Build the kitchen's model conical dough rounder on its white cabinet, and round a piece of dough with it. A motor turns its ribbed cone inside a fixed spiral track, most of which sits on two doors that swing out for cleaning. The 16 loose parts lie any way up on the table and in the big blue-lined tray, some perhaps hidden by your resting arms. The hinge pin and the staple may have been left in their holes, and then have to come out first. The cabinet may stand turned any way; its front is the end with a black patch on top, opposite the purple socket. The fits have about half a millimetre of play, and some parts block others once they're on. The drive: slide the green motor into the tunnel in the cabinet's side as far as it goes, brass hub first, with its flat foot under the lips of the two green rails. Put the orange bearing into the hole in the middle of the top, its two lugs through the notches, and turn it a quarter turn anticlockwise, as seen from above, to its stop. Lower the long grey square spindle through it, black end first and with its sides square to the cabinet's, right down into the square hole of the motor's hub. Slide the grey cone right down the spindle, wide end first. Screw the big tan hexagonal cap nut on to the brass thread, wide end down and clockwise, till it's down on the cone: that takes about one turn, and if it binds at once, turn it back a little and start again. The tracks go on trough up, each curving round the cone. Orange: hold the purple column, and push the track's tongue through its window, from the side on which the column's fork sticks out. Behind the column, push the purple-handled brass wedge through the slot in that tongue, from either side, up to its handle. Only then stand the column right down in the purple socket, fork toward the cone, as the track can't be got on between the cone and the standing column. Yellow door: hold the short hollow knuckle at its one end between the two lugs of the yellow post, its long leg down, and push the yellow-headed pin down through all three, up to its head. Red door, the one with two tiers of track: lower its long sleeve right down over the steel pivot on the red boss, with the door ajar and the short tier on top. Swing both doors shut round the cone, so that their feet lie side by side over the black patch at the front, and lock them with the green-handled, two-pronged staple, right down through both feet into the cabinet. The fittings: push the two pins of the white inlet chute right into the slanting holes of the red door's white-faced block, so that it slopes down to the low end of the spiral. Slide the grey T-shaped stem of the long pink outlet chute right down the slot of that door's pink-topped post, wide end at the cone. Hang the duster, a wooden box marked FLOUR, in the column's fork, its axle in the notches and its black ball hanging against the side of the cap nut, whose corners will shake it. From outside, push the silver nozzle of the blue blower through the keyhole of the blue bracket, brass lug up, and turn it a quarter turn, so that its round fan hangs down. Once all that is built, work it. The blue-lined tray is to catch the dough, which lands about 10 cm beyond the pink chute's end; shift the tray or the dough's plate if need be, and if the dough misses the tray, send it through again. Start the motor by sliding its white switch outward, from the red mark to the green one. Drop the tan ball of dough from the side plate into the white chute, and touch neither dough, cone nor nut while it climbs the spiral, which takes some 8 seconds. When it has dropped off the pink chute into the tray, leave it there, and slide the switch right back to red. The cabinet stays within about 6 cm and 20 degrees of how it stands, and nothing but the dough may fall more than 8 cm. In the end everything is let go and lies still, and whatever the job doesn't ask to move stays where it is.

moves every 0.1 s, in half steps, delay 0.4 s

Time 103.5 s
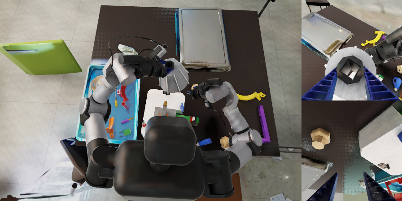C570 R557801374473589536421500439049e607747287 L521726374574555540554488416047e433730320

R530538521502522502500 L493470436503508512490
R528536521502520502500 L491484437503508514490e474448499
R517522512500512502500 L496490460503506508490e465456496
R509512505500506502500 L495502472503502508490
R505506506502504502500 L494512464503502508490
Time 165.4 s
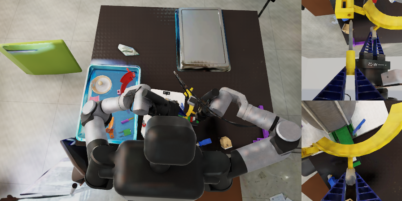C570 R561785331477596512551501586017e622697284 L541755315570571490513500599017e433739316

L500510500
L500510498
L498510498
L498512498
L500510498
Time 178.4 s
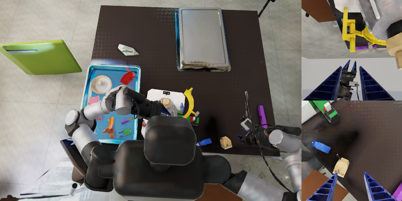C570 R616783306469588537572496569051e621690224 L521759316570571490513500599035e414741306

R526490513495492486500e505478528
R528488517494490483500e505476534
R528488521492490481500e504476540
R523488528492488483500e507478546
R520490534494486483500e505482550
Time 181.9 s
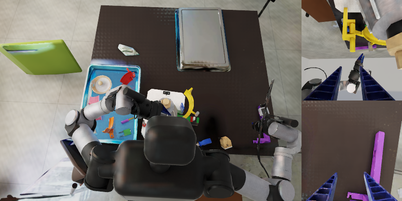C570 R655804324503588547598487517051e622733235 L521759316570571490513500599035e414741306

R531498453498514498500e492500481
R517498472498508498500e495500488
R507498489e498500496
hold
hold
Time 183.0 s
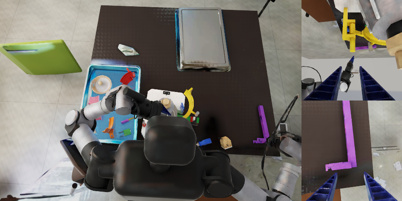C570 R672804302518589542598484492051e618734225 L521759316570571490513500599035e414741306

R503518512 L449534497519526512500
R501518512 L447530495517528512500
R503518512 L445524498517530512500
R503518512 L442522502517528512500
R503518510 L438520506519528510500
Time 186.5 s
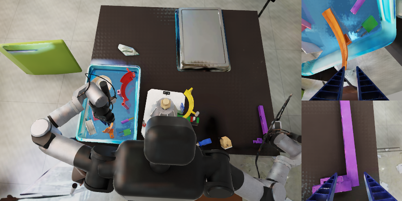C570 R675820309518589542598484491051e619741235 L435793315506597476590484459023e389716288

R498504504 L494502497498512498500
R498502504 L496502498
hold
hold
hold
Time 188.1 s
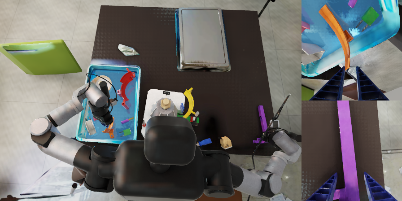C570 R678829314516589543599486492051e618745245 L433793313504596473585482450023e389714288

R500502498500500500474
R500502498500500500474
R500502498500500500474
R500488498
R500474498
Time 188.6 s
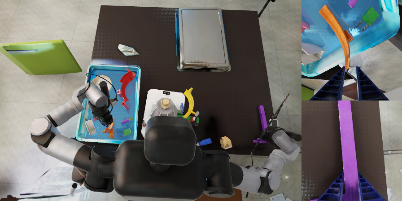C570 R678831315517589543599486492026e618746247 L433793313504596473585482450023e389714288

R500458500500500500476
R502448502500500500478
R504464504500498498478
R502486504500498498478
hold
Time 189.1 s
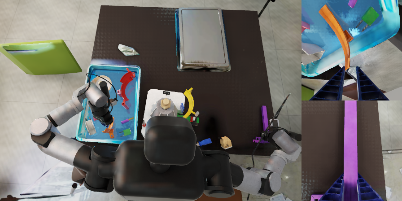C570 R678828314516589543599486491022e619745246 L433793313504596473585482450023e389714288

hold
hold
R502508500
R502516500
R500524502
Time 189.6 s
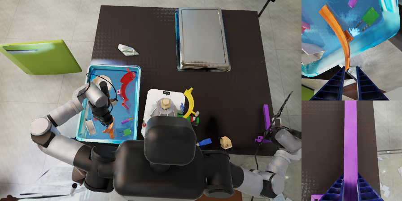C570 R678823315516589543599486492022e620742244 L433794313504596473585482450023e389714288

R500528504
R498530502
R498530502
R500516504502500500530
R496514498500500502530
R496508496498500502523
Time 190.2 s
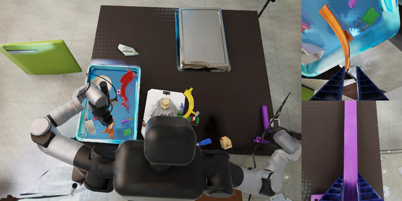C570 R678828314516589542599486492022e619744246 L433794313504596473585482450023e389714288

R498500500500500500506
hold
hold
hold
R497484490
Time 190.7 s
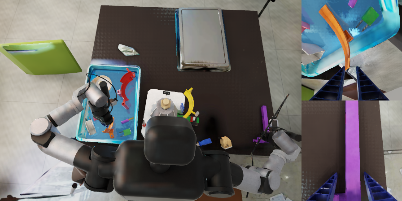C570 R678831315516589543599486492050e618746248 L433794313504596473585482450023e389714288

R492466483
R491448475
R489440473
R496464482
R500490496
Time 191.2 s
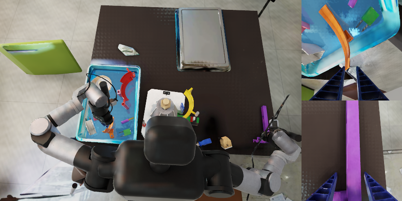C570 R678830314516589543599486492051e618745246 L433794313504596473585482450023e389714288

hold
hold
R502506504498504500500
R505514508498508500500
R507522513500512500500
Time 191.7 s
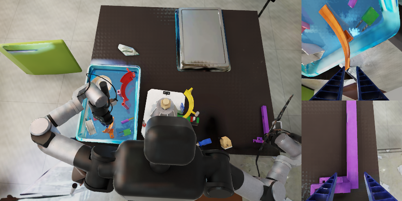C570 R676821309517589543599486492051e619741237 L433794313504596473585482450023e389714288

R508526515500514500500
R506534517500508502500
R506540521
R506534516
R503524510
R501512506500500500460
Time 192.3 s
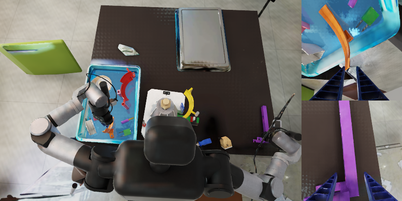C570 R678825312520589541597485483051e619743241 L433794313504596473585482450023e389714288

R498506502500500500460
R500502502500500500462
R498502500500500500474
R498502500500500500474
R498504500500500500474
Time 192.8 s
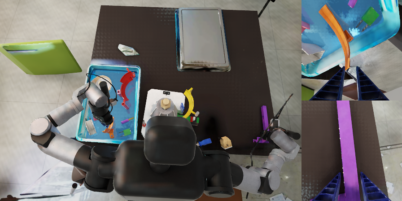C570 R679831314520589541597486483032e618746247 L433794313504596473585482450023e389714288

R498490498
R498474498
R500458500500498500476
R502452502500498500478
R504468504500500500478
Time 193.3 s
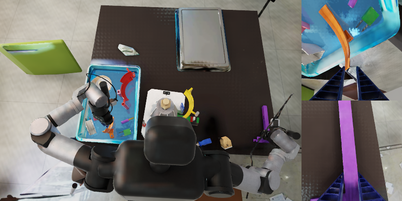C570 R679831315520589541597486482025e618745247 L433794313504596473585482450023e389714288

R502488504500500500478
hold
hold
hold
hold
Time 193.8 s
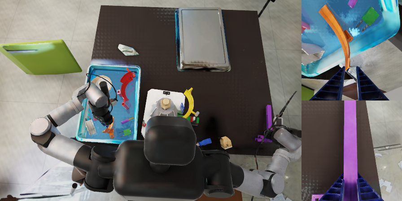C570 R679823314520589540598486483022e620742244 L433794313504596473585482450023e389714288

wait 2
R500508500
R500518500
R500528498
R500532498
R498532500
R498532500
R498518500500500500530
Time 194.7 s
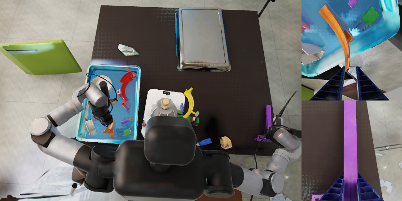C570 R679825315520589541598486483022e619743245 L433794313504596473585482450023e389714288

R495514494500500500530
R495510494500500500523
R497504494498500500506
R497504494
R500504496
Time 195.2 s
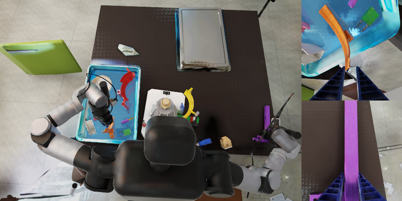C570 R680830315520589541597486483037e618745248 L433794313504596473585482450023e389714288

R500504496
R495484488
R490466479
R489452473
R487444469
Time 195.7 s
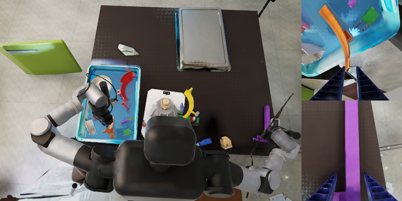C570 R679831315520589541597486482051e618745247 L433794313504596473585482450023e389714288

R492466481
R499492492
R500502496
R500502496
R500502496
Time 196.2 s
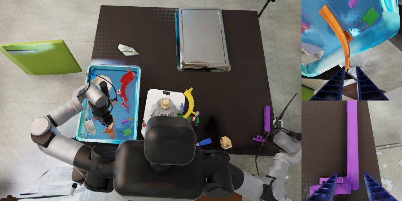C570 R677821310520589541597486483051e619742238 L433794313504596473585482450023e389714288

R500502496
R500502496
R500502496
R500502496
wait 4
R504508504503500508496
R509516509503502514500
R516520514502504520500
R516524516502504524500
R513512511503506514500
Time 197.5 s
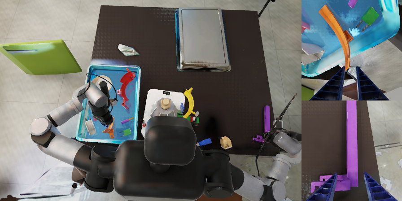C570 R677820309520589541598486483051e619741237 L433794313504596473585482450023e389714288

R505514508
R501518510
R499520512
R501514510
R501512506
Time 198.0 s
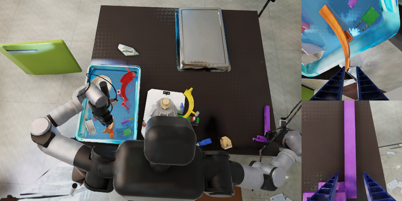C570 R680825312507590543598502481048e621741252 L433794313504596473585482450023e389714288

R501512506
R501512506
R501512508
R501510506
R500504504500500500460
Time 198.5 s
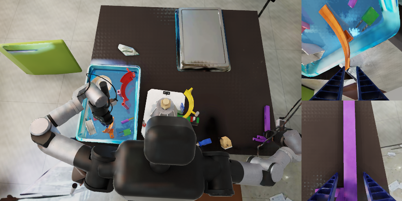C570 R680829314507590543598502481048e621741257 L433794313504596473585482450023e389714288

R500502502500500500460
R500500502500500500466
R500500502500500498478
R500500502500500498478
R502500500500500500478
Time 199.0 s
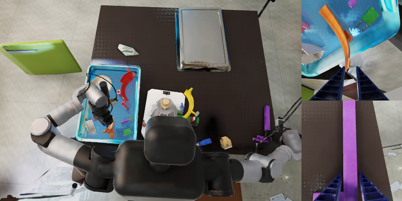C570 R680831315507590543598502481027e620742260 L433794313504596473585482450023e389714288

hold
hold
hold
hold
L498516496498500498506
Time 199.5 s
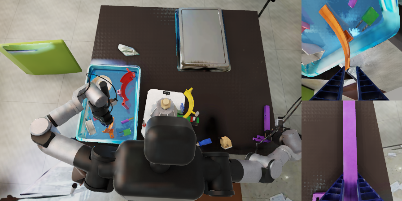C570 R680831315507590543598502481022e620742260 L433794313504596473585482450023e389714288

L495530494498500498506
L495526494
L499520494
L501522494
L501520494
L501516494
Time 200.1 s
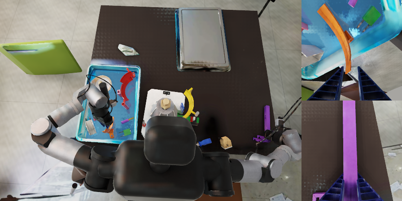C570 R680831315507590543598502481022e620742261 L432797313505596472584481450028e389716288

L502514496
L502508498
L502508498
L502510498
L502512496e500496502
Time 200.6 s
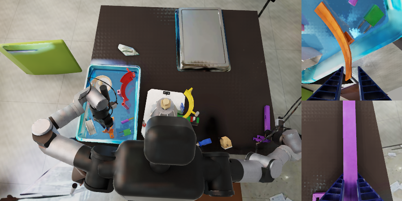C570 R680831315507590543598502481022e620742261 L432802311505596472585481450029e389717287

L502510496e500496502
L500504500500500500472
L500502500500500500472
L500502500500500500486
hold
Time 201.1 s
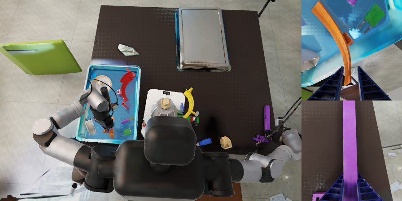C570 R680831315507590543598502481022e620742261 L432804311505596472584481450029e389718287

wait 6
R500486500 L500490500
R500474500 L500480500
R500454504 L500464502
R499444506 L502454502
R479444514506492497490 L513456513504494500497
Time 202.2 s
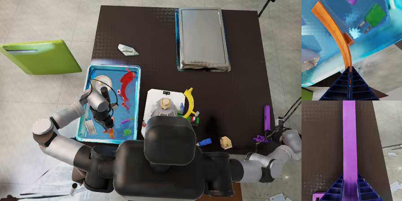C570 R680831315507590543598502480022e620741260 L432804310505596472584481450004e389717287

R458450520510490495490 L527464523504488500497
R446454520512488497490 L535470531504482500497
R446454520510486497490 L540472534506478499497
R448452521508488497490 L540472534508478497497
R446454522508488497490 L542474534508478497497
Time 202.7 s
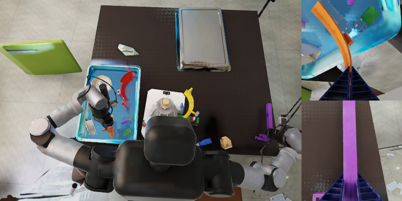C570 R678821315507590544598501482022e622740251 L433796311506596473586481452004e388714287

R446456522508488499490 L544474534508476497497
R444458522506488499490 L543474532508476495497
R444458522506488499490 L543476532508474495497
R442458520504488500490 L545476532508474495497
R442460522504488502490 L546476534507476493497
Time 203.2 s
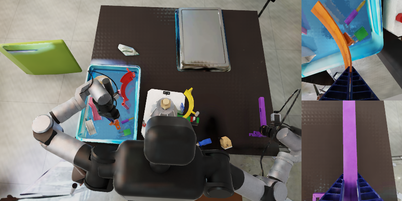C570 R663809320504586551600500493022e620740237 L444789320512597480594483471004e391714292

R442460524504486502490 L546476534507474493497
R442460522502488502490 L544476534505472493497
R442462522500488502490 L543476532507474493497
R440464524500486502490 L546478534507474491497
R440464526500486504490 L547478531505476491497
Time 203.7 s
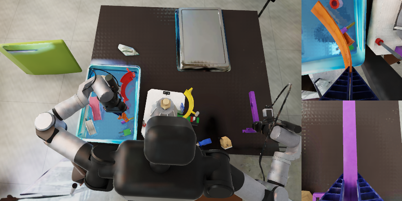C570 R648800325498584554600500503022e619738233 L456784328520598490598480494004e394715296

R436466527498486504490 L545478532505474491497
R438466524498486504490 L545476532505472489497
R436468527498486504490 L545476530505474489497
R438470526496488504490 L545478532505474489497
R434470527496486504490 L547478529505474487497
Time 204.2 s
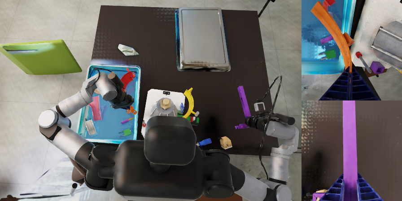C570 R634792330490585552599503514022e621735235 L467779336527596501595473518004e397716300

R436472527496486504490 L547476529503476488497
R434474527496488504490 L547476527503476488497
R434474527496488504490 L545476530503474486497
R434476527496488504490 L547476527501476486497
R437478529496488504490 L547476527501476486497
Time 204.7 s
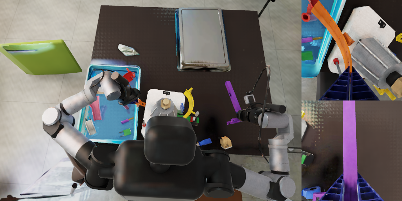C570 R619785336482586548597508523022e624732242 L478774344535593511585464539004e399717303

R435478529496488504490 L547476527500476484497
R437480529496488504490 L547476525498476484497
R434482527496488504490 L547474525498476482497
R434484527497490506490 L547472525498478482497
R435484529496490504490 L547472523496478482497e526520515
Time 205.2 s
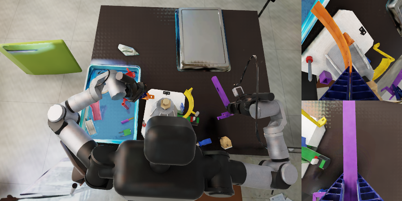C570 R602779343473587541593513533022e627728255 L491768352543588522566453559004e404719307

R435486529496490504490 L547470523496478482497e528522517
R432488527498490504490 L544474522494478483497
R432490525500490504490 L544474522492478481497
R430492523500490504490 L546470519492478479497
R434494521500492504490 L544470520492478481497
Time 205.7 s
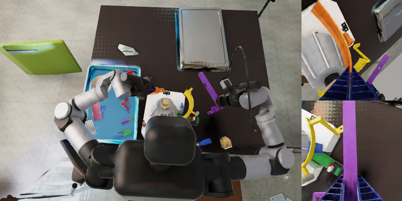C570 R585776350467588534590518540022e625726269 L504762358551581530542447573004e410723311

R459494512500494502490 L527480511497488488497
R465494510500494502490 L515486507499494494497
R459496510 L513490505497494494497
R459496508502496502490 L513490505497494494497
R468496503 L513488507497494492497
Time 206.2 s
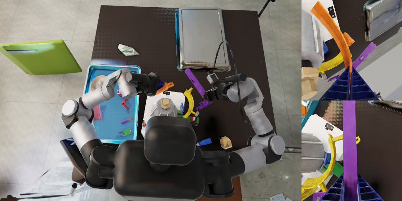C570 R570775355462587531586521547022e620729281 L515756363557574535518447583004e416726314

R472498503502496502490 L515486507497492492497
R482496502 L508492503498494496497
R484496502 L508492501498498496497
R482496502 L508492503497496494497
R480496500500496502490 L511490505497494494497
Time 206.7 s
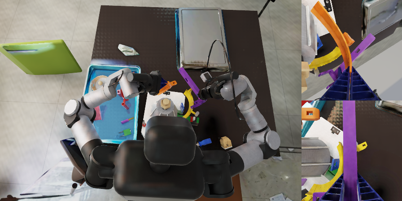C570 R562775357461587530585521549022e617731285 L518754365559572536510449585004e418727315

R488496499 L506494503
R490496499 L504494502498498496497
R486498499 L506494503497496494497
R484498500 L508492503497494494497
R484496500502496500490 L508494503497494494497
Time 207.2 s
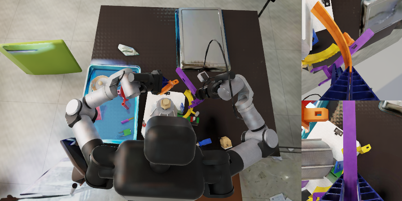C570 R559775358460587530584522550022e616732287 L520753365560571537505451587004e419728315

R490496501 L506494501
R494496501 L502496500
R496496500 L500496500
R496496500
R496496500 L500496500
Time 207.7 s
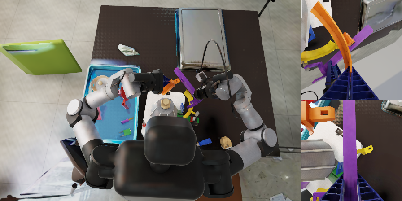C570 R556775358460587529583521551022e615732288 L521752366562569538499453588004e420729315

R496496498 L500496500
R498498498
hold
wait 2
L504500500500502502497
L506502501
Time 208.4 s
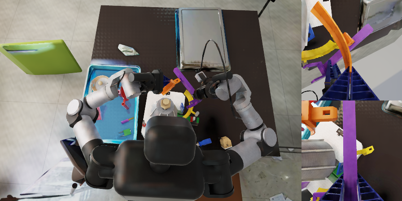C570 R556775357459586529583521552022e615732288 L521752366562569538499453588004e420729316

L508506503498502502497
L508508503
L504506502498502502497
L504506504
L507504505
L507504505
L505504508
